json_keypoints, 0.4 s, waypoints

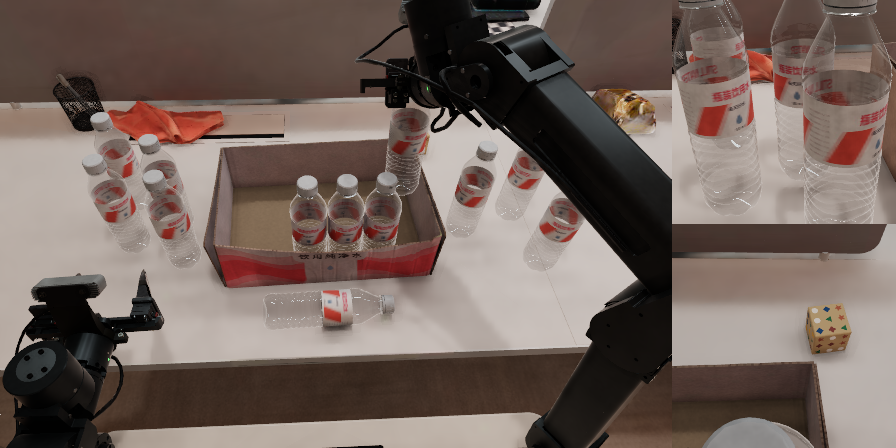R 437 -139 352, 84 0 -55, 0 -100 0, 32. L 248 309 154, 100 4 -7, 4 -100 0, 87. Camera -119 8 714, 64 -4 -77, -5 -100 1
{"right": {"points": [336.6, -138.2, 417.3, 437.0, -112.4, 351.5, 436.9, -164.8, 351.6]}, "left": {"points": [128.0, 304.2, 163.2, 249.6, 254.9, 154.3, 245.6, 362.2, 154.0]}}

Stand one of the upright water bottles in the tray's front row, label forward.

{"right": {"points": [338.6, -131.6, 359.8, 444.6, -142.2, 303.6, 440.5, -161.7, 303.1]}, "left": {"points": [128.0, 304.1, 163.2, 249.6, 254.8, 154.4, 245.6, 362.2, 154.1]}}
